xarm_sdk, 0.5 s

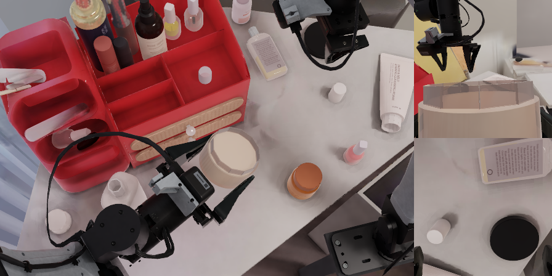R 354 -273 123, -4 13 -99, 100 4 -3, 97. L 155 -53 177, 43 -90 7, -89 -44 -9, 79. Camera -39 24 829, 34 -8 -94, -23 -97 0
right.set_servo_cartesian([354.2, -272.6, 122.5, -178.2, -7.4, 92.1])
right.set_gripper_position(843)
left.set_servo_cartesian([155.1, -53.0, 177.0, -49.6, -83.5, 165.5])
left.set_gripper_position(681)

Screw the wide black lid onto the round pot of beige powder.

right.set_servo_cartesian([395.0, -312.8, 95.9, -179.4, -0.7, 107.7])
right.set_gripper_position(847)
left.set_servo_cartesian([155.1, -52.9, 177.0, -48.6, -83.4, 164.5])
left.set_gripper_position(328)
